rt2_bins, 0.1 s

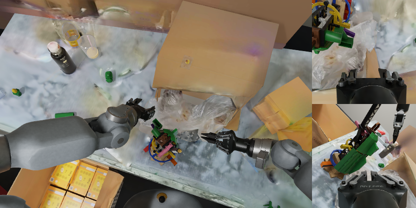R 356 -159 209, 35 86 -38, 75 -1 66, 11. L 473 57 280, 52 -32 -79, 53 85 1, 56. Camera 151 36 1158, 34 -1 -94, -4 -100 0

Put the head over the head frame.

0 128 128 128 128 128 128 226 136 136 123 125 123 135 116
